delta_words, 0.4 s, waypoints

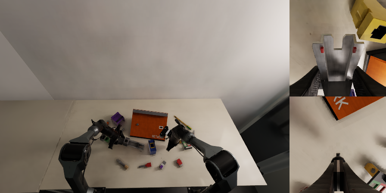R 211 855 348, 5 99 10, 62 -11 77, 11. L -143 865 369, 50 86 -3, 27 -13 95, 44. Camera 926, 2 74 67, 100 -2 0

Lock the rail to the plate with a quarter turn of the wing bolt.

R left 15 up 68 away 50 tipaway 27 ccw 24 tipright 13 close 11 L right 32 up 133 away 73 tipaway 27 cw 3 tipright 8 close 44
